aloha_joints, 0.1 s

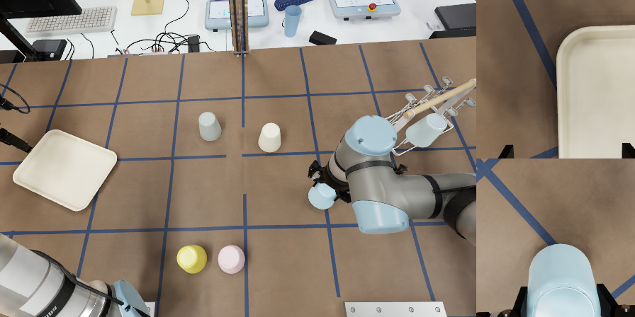R joints 91 -89 131 -133 -90 41, 399 -237 81, 0 0 -100, -65 -76 0, 63. L joints -47 -125 -86 -59 91 66, 588 733 68, 1 0 -100, -40 -91 0, 87. Camera 181 -22 795, 42 4 -91, -2 -100 -5
[-0.827, -2.178, -1.506, -1.027, 1.581, 1.158, 0.99, 1.583, -1.550, 2.290, -2.317, -1.568, 0.708, 0.72]

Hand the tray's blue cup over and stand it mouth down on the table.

[-0.827, -2.178, -1.506, -1.027, 1.581, 1.158, 1.00, 1.583, -1.515, 2.309, -2.371, -1.568, 0.708, 0.25]
